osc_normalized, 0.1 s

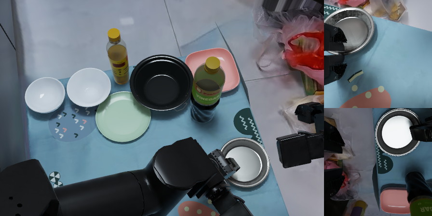R 415 -328 132, 47 -2 -88, 88 1 47, 28. L 379 -157 22, 14 -38 -91, -31 86 -41, 7. Camera 167 39 921, 41 -9 -91, -22 -97 0

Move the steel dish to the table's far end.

[0.000, 0.000, 0.000, 0.000, 0.000, 0.000, 0.32, 0.001, -0.004, 0.070, -0.003, -0.001, -0.001, 1.00]
